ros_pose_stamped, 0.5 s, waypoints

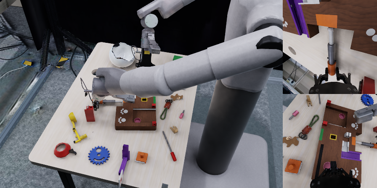R 387 -96 77, -6 58 -81, 90 38 20, 0. L 580 58 26, 38 -40 -83, -20 84 -50, 22. Camera 167 853 984, 17 -67 -72, -97 -24 0
right_pose: {position: {x: 0.3872, y: -0.0965, z: 0.0771}, orientation: {x: -0.503, y: -0.808, z: -0.242, w: 0.188}}
right_gripper: {position: 0.0000}
left_pose: {position: {x: 0.5804, y: 0.0582, z: 0.0257}, orientation: {x: -0.147, y: 0.946, z: -0.237, w: 0.164}}
left_gripper: {position: 0.0215}

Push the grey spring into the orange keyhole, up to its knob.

right_pose: {position: {x: 0.3979, y: -0.0731, z: 0.0639}, orientation: {x: -0.437, y: -0.846, z: -0.235, w: 0.195}}
right_gripper: {position: 0.0005}
left_pose: {position: {x: 0.5804, y: 0.0584, z: 0.0257}, orientation: {x: -0.146, y: 0.946, z: -0.237, w: 0.164}}
left_gripper: {position: 0.0000}
